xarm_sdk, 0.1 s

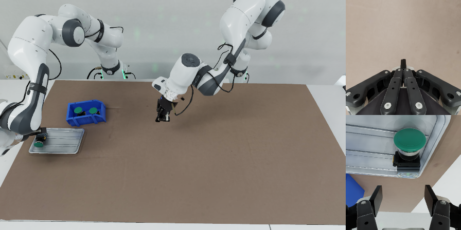R 536 -662 73, -59 -8 -81, 14 -99 0, 62. L 510 -81 136, 8 -36 -93, -97 -24 1, 0. Camera 1034 -24 881, -60 1 -80, 0 100 1
right.set_servo_cartesian([536.4, -661.6, 73.0, 179.9, 36.2, 7.9])
right.set_gripper_position(601)
left.set_servo_cartesian([510.3, -80.8, 135.7, 179.6, -21.8, -75.9])
left.set_gripper_position(0)

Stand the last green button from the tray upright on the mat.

right.set_servo_cartesian([529.7, -669.0, 35.6, 180.2, 35.6, 8.1])
left.set_servo_cartesian([510.4, -80.9, 135.9, 179.6, -21.8, -75.9])
left.set_gripper_position(1)
